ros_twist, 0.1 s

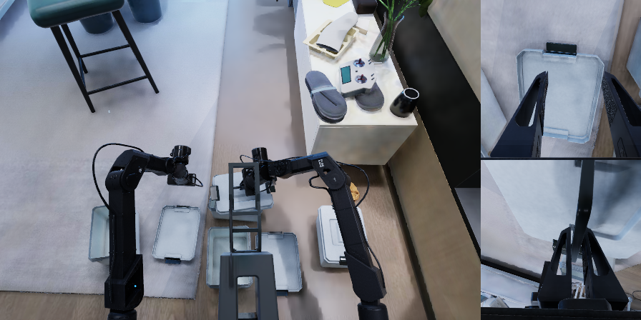R 414 -4 232, 18 41 -89, -96 -12 -25, 9. L 450 245 215, 24 10 -97, -5 -99 -11, 42. Camera -119 7 1291, 53 0 -85, -3 -100 -2

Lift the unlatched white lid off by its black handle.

right_twist: {linear: {x: -0.068, y: -0.073, z: -0.035}, angular: {x: -0.01, y: 0.01, z: 1.11}}
right_gripper: {position: 0.000}
left_twist: {linear: {x: 0.000, y: 0.000, z: 0.000}, angular: {x: 0.00, y: 0.00, z: 0.00}}
left_gripper: {position: 0.042}
